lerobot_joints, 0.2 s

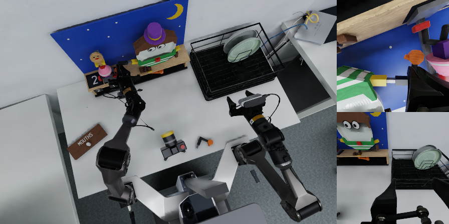R joints 5 29 -31 -9 35 10, 218 -292 267, 88 -1 -47, 0 -100 2, 75. L joints -30 110 -71 -59 -42 -113, 523 142 229, 99 10 -14, -4 93 37, 10. Camera 23 72 1080, 26 -8 -96, -32 -95 0
{"right_j1.pos": 5.2, "right_j2.pos": 28.6, "right_j3.pos": -31.5, "right_j4.pos": -9.3, "right_j5.pos": 34.7, "right_j6.pos": 9.7, "right_grip.pos": 73, "left_j1.pos": -30.3, "left_j2.pos": 110.0, "left_j3.pos": -70.9, "left_j4.pos": -59.2, "left_j5.pos": -42.3, "left_j6.pos": -113.5, "left_grip.pos": 10}

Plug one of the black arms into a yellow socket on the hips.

{"right_j1.pos": 5.2, "right_j2.pos": 28.6, "right_j3.pos": -31.5, "right_j4.pos": -9.3, "right_j5.pos": 34.7, "right_j6.pos": 9.7, "right_grip.pos": 73, "left_j1.pos": -30.8, "left_j2.pos": 110.4, "left_j3.pos": -71.2, "left_j4.pos": -59.6, "left_j5.pos": -42.8, "left_j6.pos": -112.8, "left_grip.pos": 0}
